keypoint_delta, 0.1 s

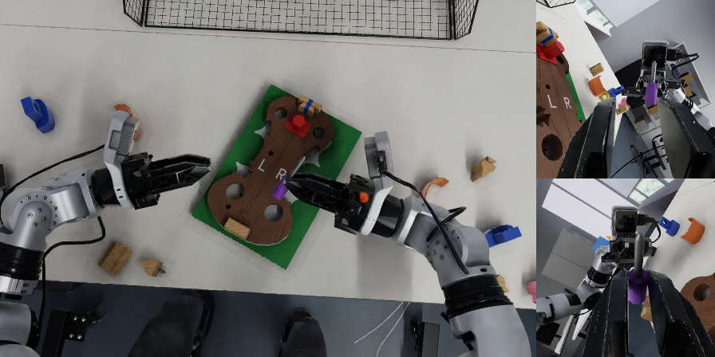R 30 664 151, -94 -5 33, 14 84 52, 13. L -81 676 174, 97 -5 22, 7 -86 -50, 28. Camera 823, 0 97 23, 100 0 0

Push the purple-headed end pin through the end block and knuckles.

R494497512501499495494477482 L511492488497487500499494506
